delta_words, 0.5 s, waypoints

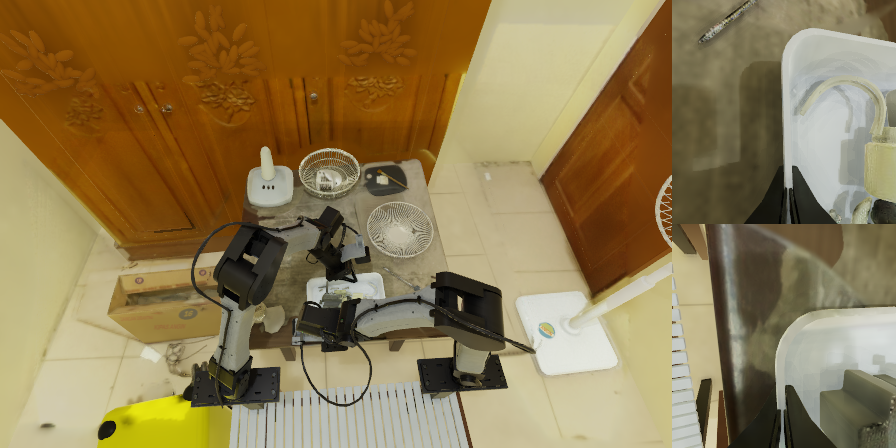R -23 926 291, -22 93 30, -6 -32 95, 3. L 51 919 436, 60 76 -22, 4 -31 -95, 3. Camera 957, 0 83 56, 100 0 0

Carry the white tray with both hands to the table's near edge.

R left 3 down 9 away 5 tipright 2 open 20 L left 1 down 14 away 3 tipnear 1 ccw 1 tipleft 2 open 23
